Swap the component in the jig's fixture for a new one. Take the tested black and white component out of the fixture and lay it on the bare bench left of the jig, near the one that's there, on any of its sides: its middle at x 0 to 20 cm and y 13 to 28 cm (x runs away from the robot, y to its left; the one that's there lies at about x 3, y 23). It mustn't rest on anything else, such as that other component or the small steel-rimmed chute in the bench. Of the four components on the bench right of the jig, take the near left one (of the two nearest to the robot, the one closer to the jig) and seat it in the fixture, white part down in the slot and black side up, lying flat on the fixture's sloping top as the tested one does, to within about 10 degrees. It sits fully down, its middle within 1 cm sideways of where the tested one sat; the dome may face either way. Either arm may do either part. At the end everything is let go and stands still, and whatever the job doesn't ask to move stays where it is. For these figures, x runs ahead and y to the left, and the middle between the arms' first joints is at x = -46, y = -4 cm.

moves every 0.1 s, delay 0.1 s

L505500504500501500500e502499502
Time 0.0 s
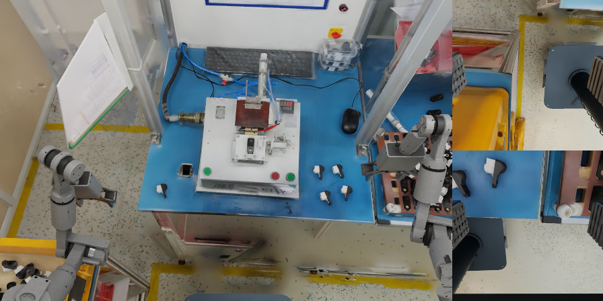C564 R612778362502600501600498497082e622748313 L399777343502600500600498498083e394755307

R498499501 L522499514500504499500e509495508
R498499501 L542497526501508499500e515490516
L562494535502512499500e522484523
L579492538502514498500e529478528
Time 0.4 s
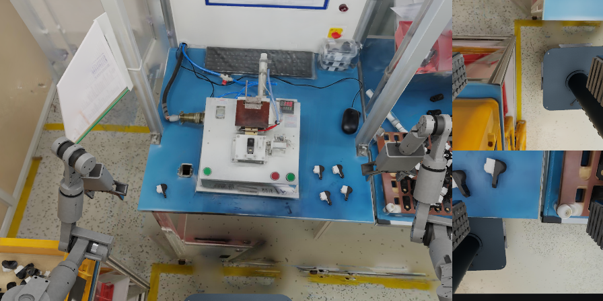C564 R612778362502600501600498497082e622748313 L418775355504600501599496486082e400749315

L592491537502515499500e534472531
L600491532501514500500e539465533
L604492524501512501500e542460532
L601493518502509502500e544455528
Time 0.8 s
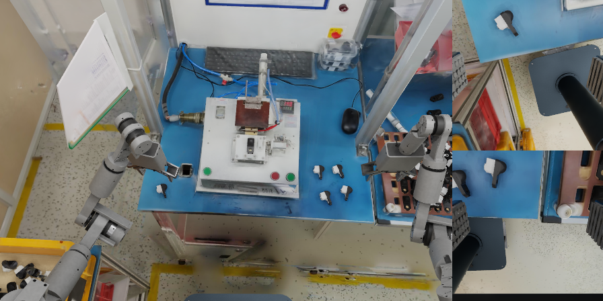C564 R612778362502600501600498497082e622748313 L460772367506600502595495469082e415735326

L593495514502505503500e546451524
L583496514503501504500e546449519
L571495517505497504500e545448514
L559492522507493503500e542449508
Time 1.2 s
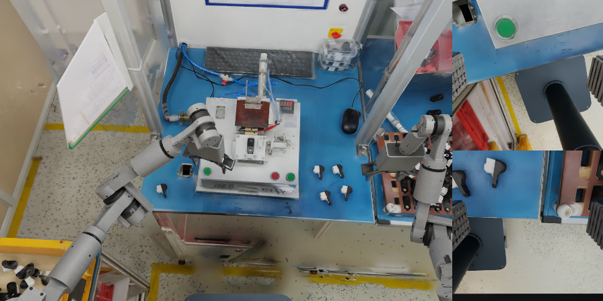C564 R612778362502600501600498497082e622748313 L490771372503600505595499469082e430718333

L548488528509490502500e538452503
L539484532510489500500e534457499
L530481533511490499500e529463496
L523480530510491499500e524470495
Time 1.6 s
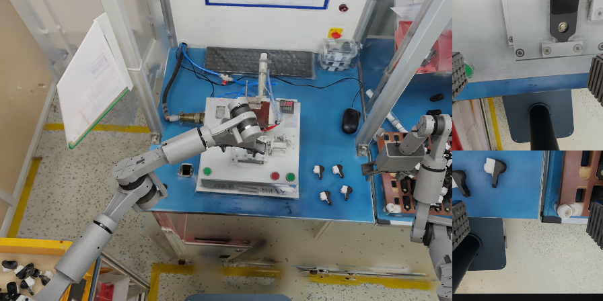C564 R612778362502600501600498497082e622748313 L507765385502598518599501485082e444700334

L516482524508493499500e519477495
L510488515505496499500e511487496
L504495506e505495498
L502499501
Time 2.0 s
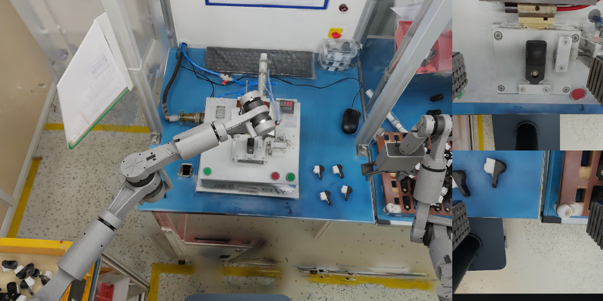C564 R612778362502600501600498497082e622748313 L512760391502597525600500492082e449693333

hold
hold
hold
hold
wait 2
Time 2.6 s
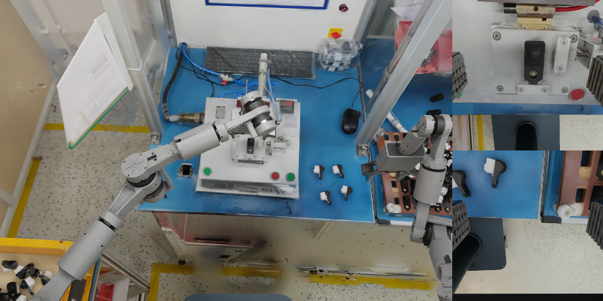C564 R612778362502600501600498497082e622748313 L512760391502597525600500492082e450693333

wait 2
L501505501500500500460
L502509501500500500460
L502510501500500500461
L502510502500500500481
L501509501
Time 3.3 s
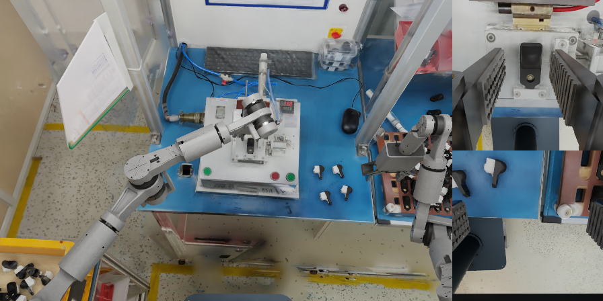C564 R612778362502600501600498497082e622748313 L513764392503597525600499492028e451694332

L501508501500501500506e499497501
L501507501e500496501
L499505503
L501505502
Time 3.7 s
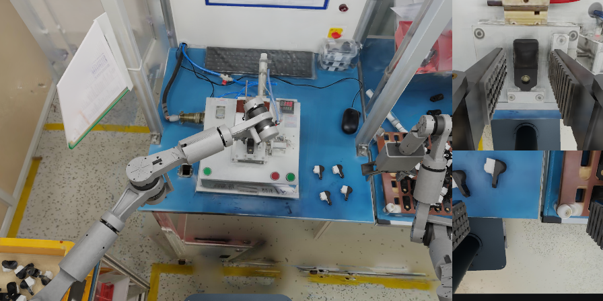C564 R612778362502600501600498497082e622748313 L514767392503597525600500491032e451694332

L500505501
L500505500
L500504501
L500504501e500495501
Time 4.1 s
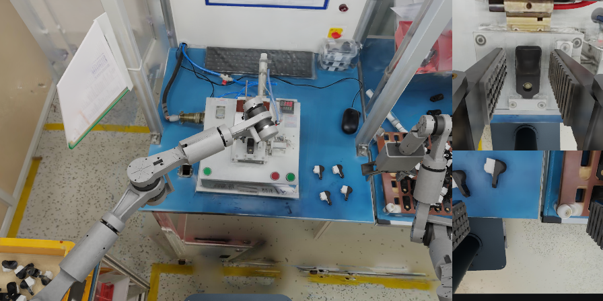C564 R612778362502600501600498497082e622748313 L514769393503597525600499491032e452694331

L500503501e500494501
L498502503
L499502502
L500503500
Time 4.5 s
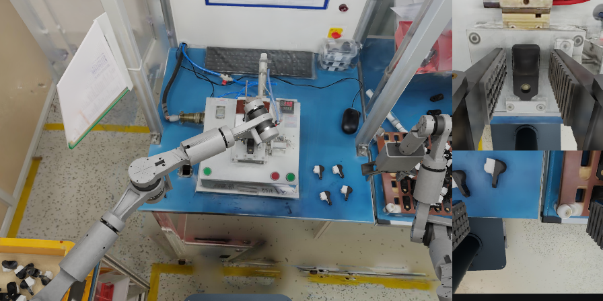C564 R612778362502600501600498497082e622748313 L514770393503597525600500491032e452694331

L500503500
L500502501
L500502501
L500503500e500495501
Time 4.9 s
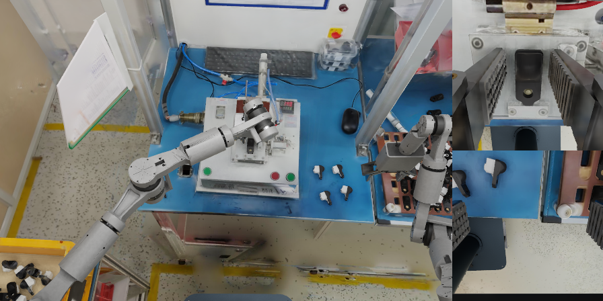C564 R612778362502600501600498497082e622748313 L514771394503597525600500491032e452694331

L500503500e499494501
L498502502
L499501502
L500502501
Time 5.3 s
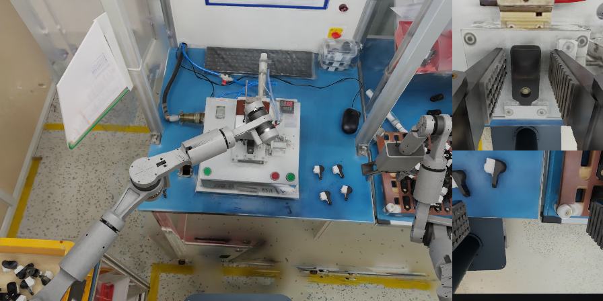C564 R612778362502600501600498497082e622748313 L514772393503597525600500491032e453693331

L500502501
hold
hold
hold
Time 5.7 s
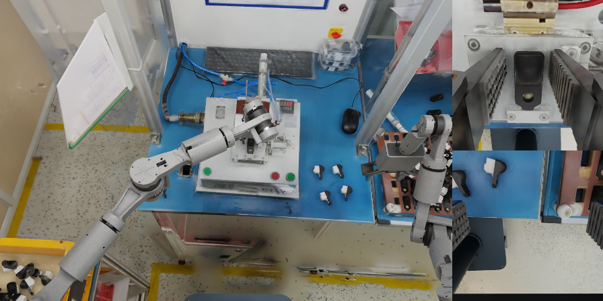C564 R612778362502600501600498497082e622748313 L514772394503597525600500491032e453693331

hold
L500500500500500500495
L500500500500500500495
L500500500500500500495
L500500500500500500491
L500500500500500500491
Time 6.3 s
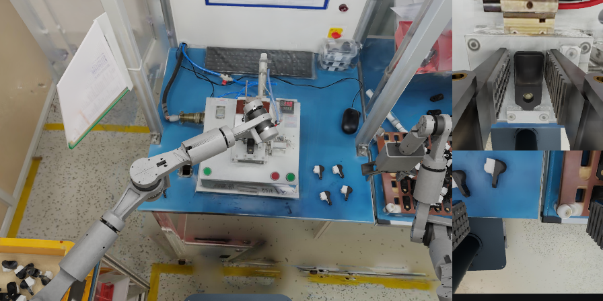C564 R612778362502600501600498497082e622748313 L514772394503597525600500491023e453693331

L500500500500500500491
L500500500500500500491
L500500500500500500495
L500500500500500500495
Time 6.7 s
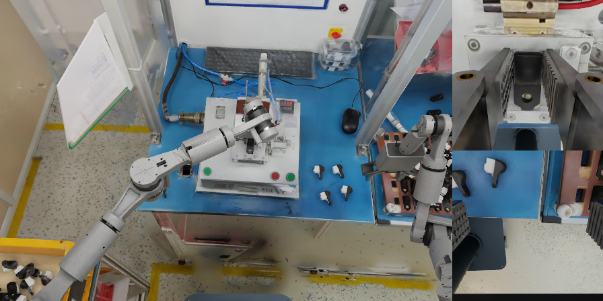C564 R612778362502600501600498497082e622748313 L514772394503597525600500491021e453693331

L500500500500500500495
L500500500500500500506
hold
hold
L499490497
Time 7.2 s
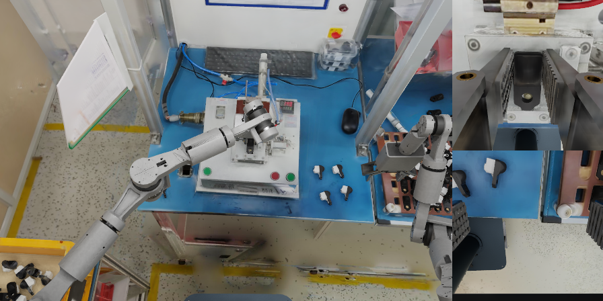C564 R612778362502600501600498497082e622748313 L514772393503597525600500491021e452692332

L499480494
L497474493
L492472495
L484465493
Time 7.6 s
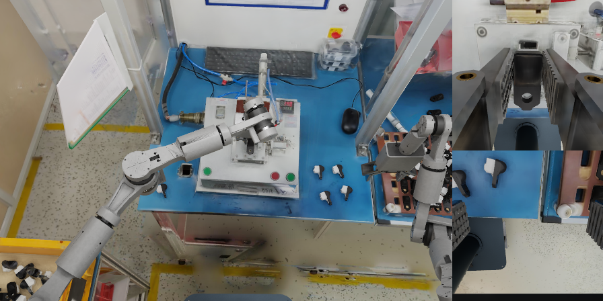C564 R612778362502600501600498497082e622748313 L513764390503597525600500490021e447687335

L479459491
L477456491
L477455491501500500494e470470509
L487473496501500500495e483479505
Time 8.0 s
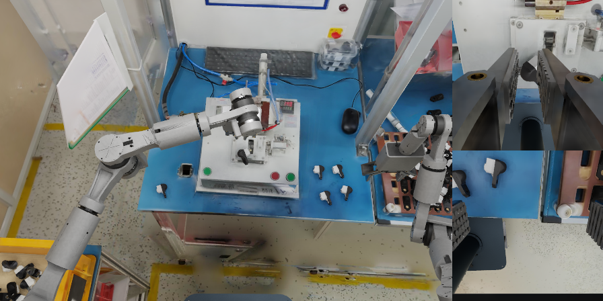C564 R612778362502600501600498497082e622748313 L504746386503597525600500490013e437680339

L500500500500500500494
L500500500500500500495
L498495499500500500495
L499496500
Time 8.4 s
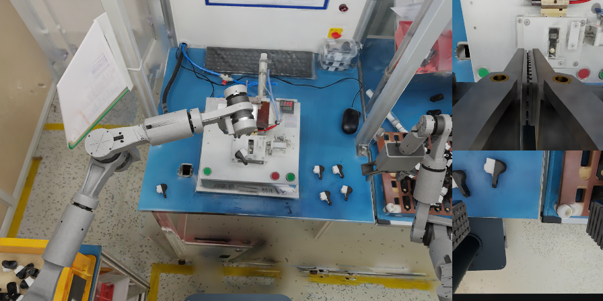C564 R612778362502600501600498497082e622748313 L503744385503597525599500490000e434676340

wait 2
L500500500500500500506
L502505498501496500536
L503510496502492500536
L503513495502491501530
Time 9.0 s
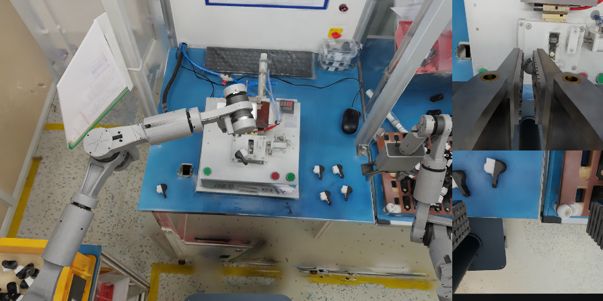C564 R612778362502600501600498497082e622748313 L503745385501596527600500497026e435676340

L504511494501493501510
L504510495502492500500
L504512495502491500500
L504513494502491501500
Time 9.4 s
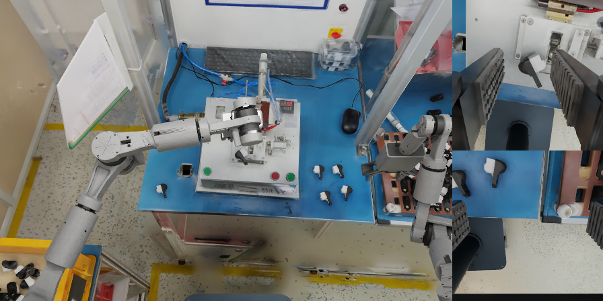C564 R612778362502600501600498497082e622748313 L505750383496595530599500512035e439679338

L504510494502493501500
L504510495502493500500
L503512495502491500500
L503512494501491500500
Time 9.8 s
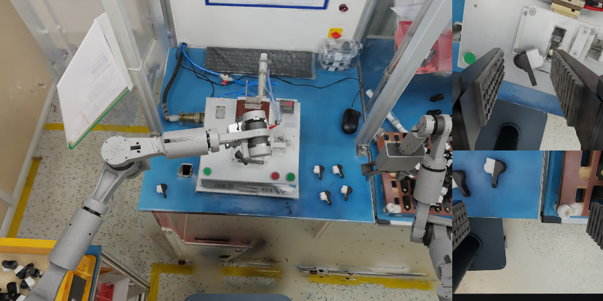C564 R612778362502600501600498497082e622748313 L506754381493595532597500523035e442680337

L504510495501493500500
L504509495501493501500e511498495
L503509495501493501500e511497495
L503507497502495500500
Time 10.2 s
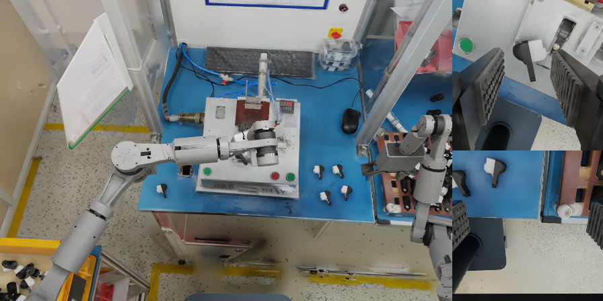C564 R612778362502600501600498497082e622748313 L507759379488594532594500534035e447682335

L502506497502495500500
L502506497501495501500
L502506497501496500500
L502505498501497500500
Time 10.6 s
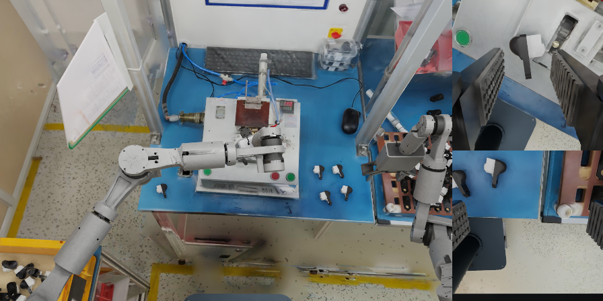C564 R612778362502600501600498497082e622748313 L509761377486593533591499541035e450682333

L501504498500497500500
L501504498500497500500e506495497
L501504499501497500500e505494497
L501502500501497501500
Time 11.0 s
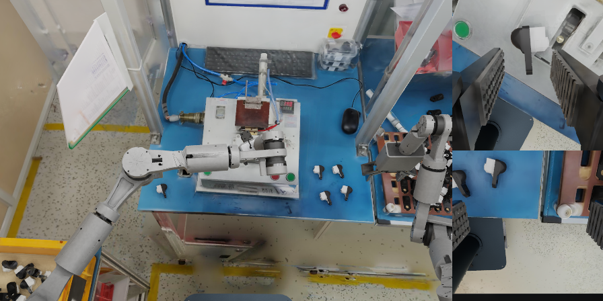C564 R612778362502600501600498497082e622748313 L509763377484593533589499545035e452683332

L501503499
L501503498501498500500
L501502499
L501502499500499500500
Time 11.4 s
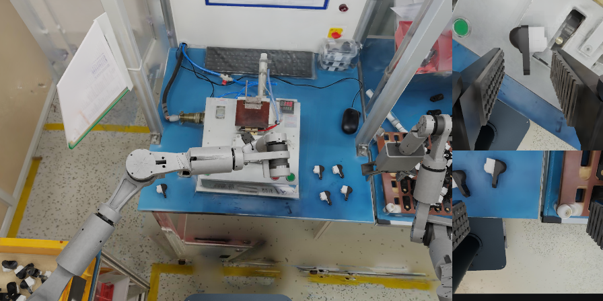C564 R612778362502600501600498497082e622748313 L510764376484593533588499548035e453682331

L501502499500498500500
L500502499
L501503498501498500500e504494498
L501503499e504493497
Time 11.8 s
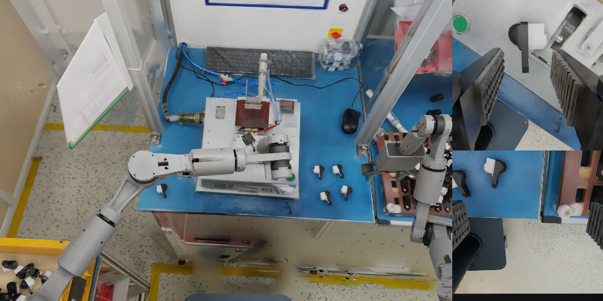C564 R612778362502600501600498497082e622748313 L510765375482593533587499550035e454682331

L500500501
L500501500500498500500
L500502499
L501502499500498500500
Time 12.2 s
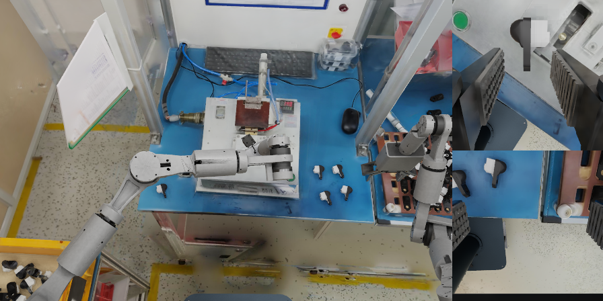C564 R612778362502600501600498497082e622748313 L510766376482593533586498552035e455682330

L501502499
L501502499
hold
Le502495498
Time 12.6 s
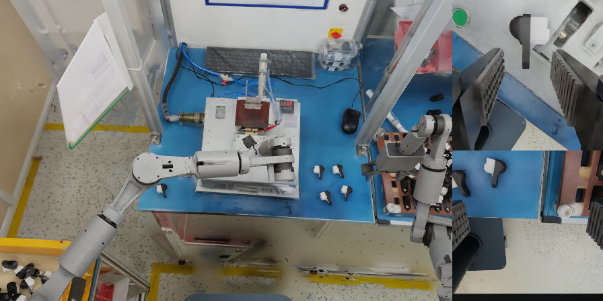C564 R612778362502600501600498497082e622748313 L510766375482593533585498553035e456682330

Le502495499
L499498501
hold
hold
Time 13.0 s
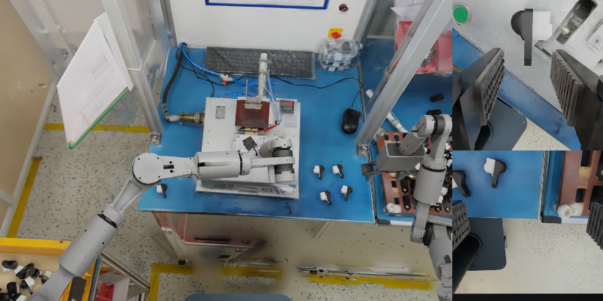C564 R612778362502600501600498497082e622748313 L510767374481593532585499552035e457681329

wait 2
L500501501501500500495
L500502501501500500495
L500503500500500501491
L500503500500500500494
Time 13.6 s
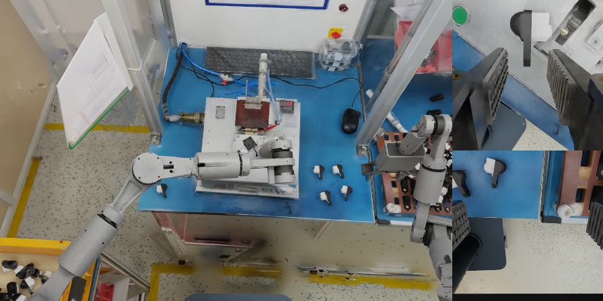C564 R612778362502600501600498497082e622748313 L510767375481592533585498553029e457681329

L499502501
L499502500
L500502500e504497498
L500503500e504496497
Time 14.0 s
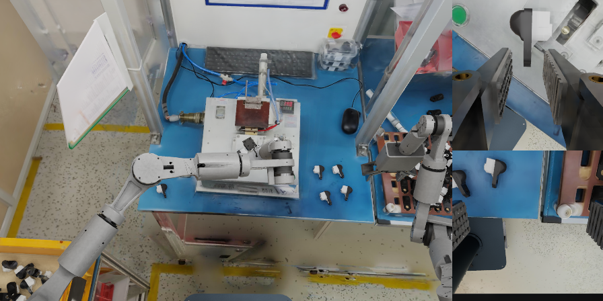C564 R612778362502600501600498497082e622748313 L510768374481593533585499552024e457681329

L499502502
L499502501
L500502500
L500502500
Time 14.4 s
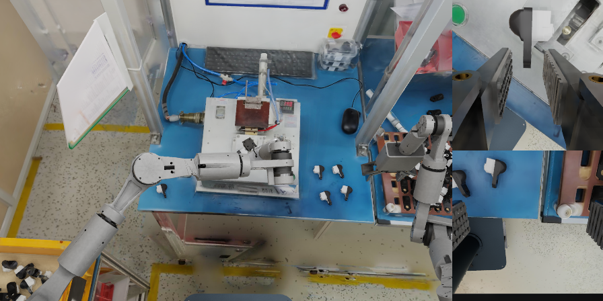C564 R612778362502600501600498497082e622748313 L510769375481592533585498552024e457681329

L500502500
L500502500
L500503500
L500503501
L500502501e504497498
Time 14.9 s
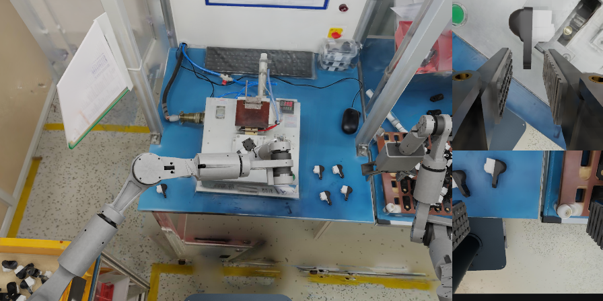C564 R612778362502600501600498497082e622748313 L510770375481592533585498553024e457681329

L499502500e503496498
L499502501
L500503501
L500503500
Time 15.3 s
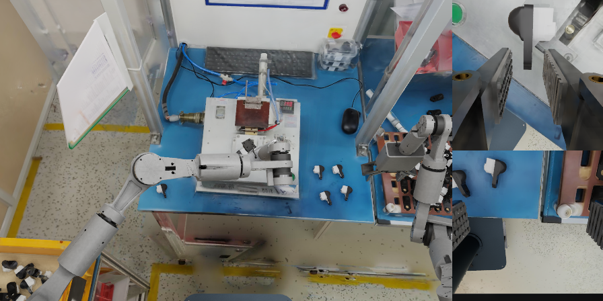C564 R612778362502600501600498497082e622748313 L510771376481592533585498553024e457680329

L499502500
L499502500
L500503500
L500503501
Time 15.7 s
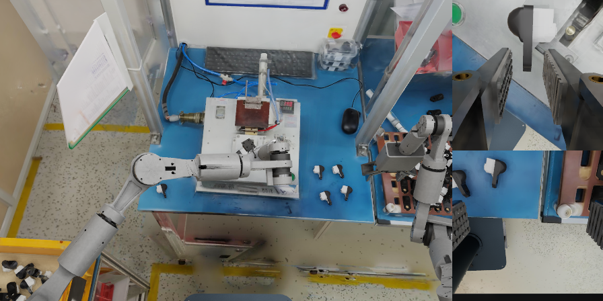C564 R612778362502600501600498497082e622748313 L510772376481592533585498553024e457681329

hold
L500502500
L500502500e504497498
L500502500e504497497
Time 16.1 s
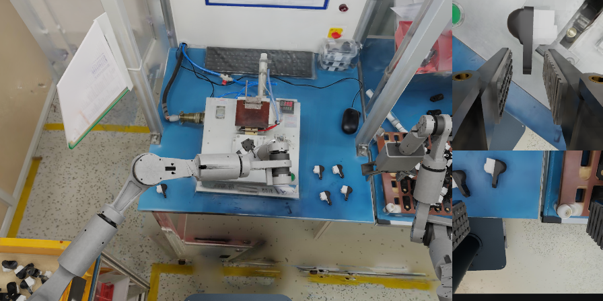C564 R612778362502600501600498497082e622748313 L509773376481593533585498553024e457681329

L499501501
L499502501
L500503501
L500503500
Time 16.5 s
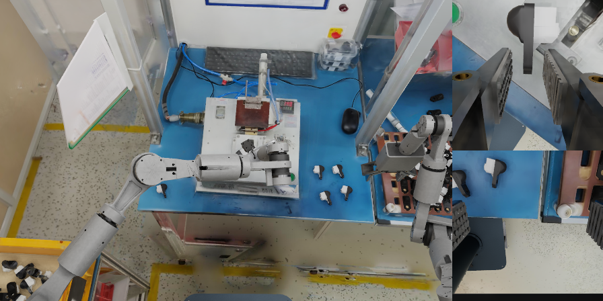C564 R612778362502600501600498497082e622748313 L509773376481592533585498553024e457681329

L499503500
L500503500
L500502500
L500502500
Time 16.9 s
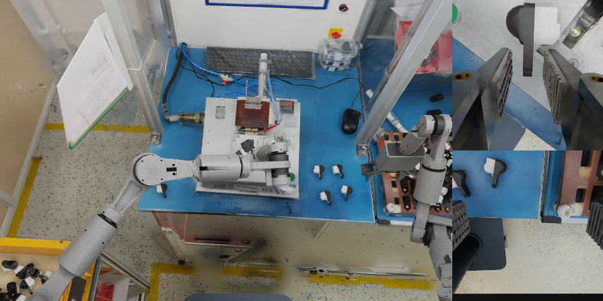C564 R612778362502600501600498497082e622748313 L509774376481592533585498553024e457681329

L500503500
L500502500
hold
hold
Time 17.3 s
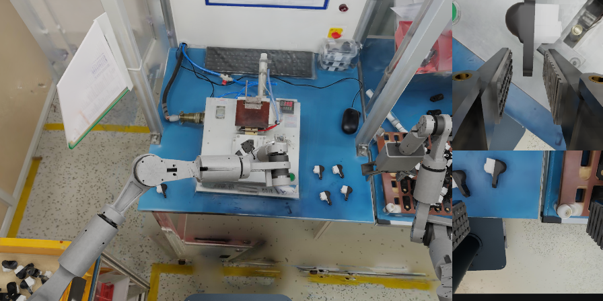C564 R612778362502600501600498497082e622748313 L509775376481592533585498553024e458682329

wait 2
L500501500500500500495
L500502500500500500495
L500503500500500501491
L500502500500500501492
L500501499500500500493
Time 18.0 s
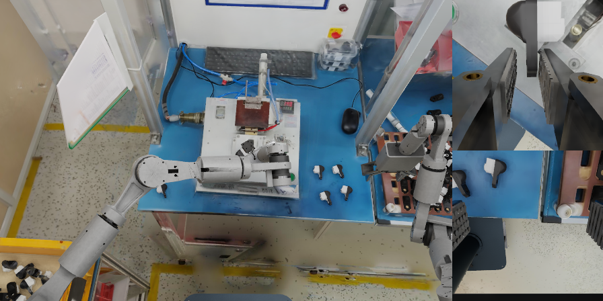C564 R612778362502600501600498497082e622748313 L510776377481592534585498553012e458682328

L500500499500500500495
L500500500500500500495
L500500500499500500495
L500500500499500500495
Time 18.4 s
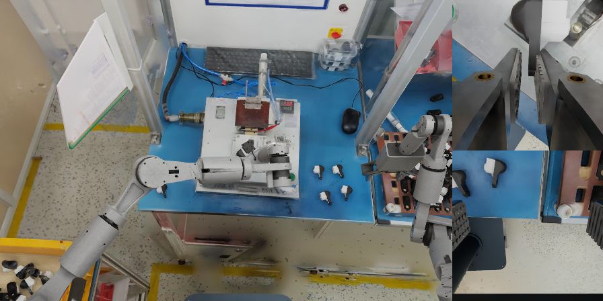C564 R612778362502600501600498497082e622748313 L510776377481592533585499553010e458683328

L500501500500499500506
hold
hold
hold
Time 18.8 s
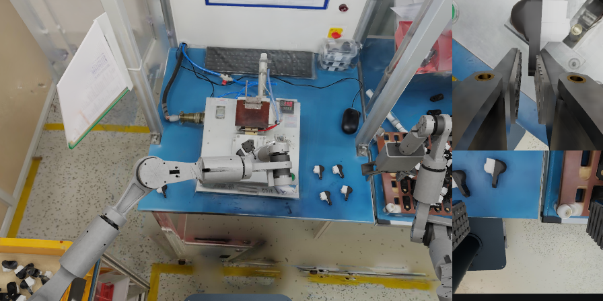C564 R612778362502600501600498497082e622748313 L510776377481592533585499553010e459682328

hold
L500486500
L499472499
L491464499497502498500
L479461500495502496500
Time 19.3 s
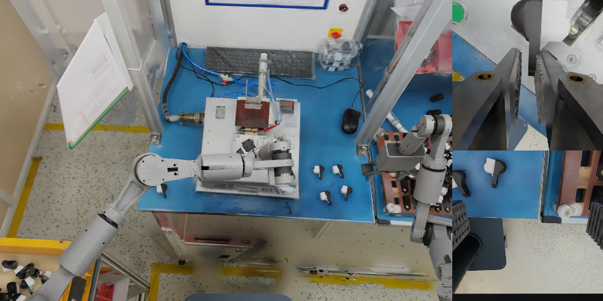C564 R612778362502600501600498497082e622748313 L508768375481593531585500552010e454677330

L470457501493501495500
L467455500492502495500
L467454500492502495500
L467454499491502495500
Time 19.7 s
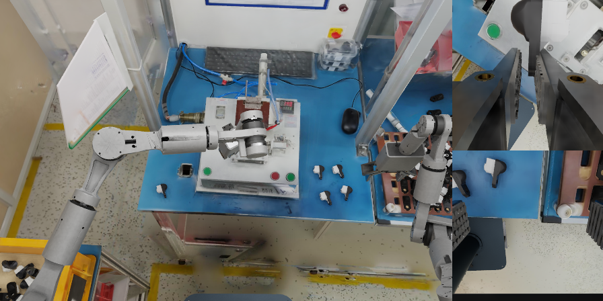C564 R612778362502600501600498497082e622748313 L495750375488597520587500549010e437665337

L481472500495501497500
L496491502
hold
hold
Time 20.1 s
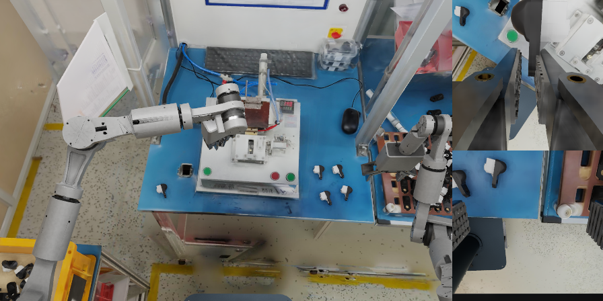C564 R612778362502600501600498497082e622748313 L490742375491598516587500549010e428662339

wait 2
L494509506500499499500e494505503
L480535521501498499500e480521509
L458569536501497499500e465541514
L436598539501497499500e450557514
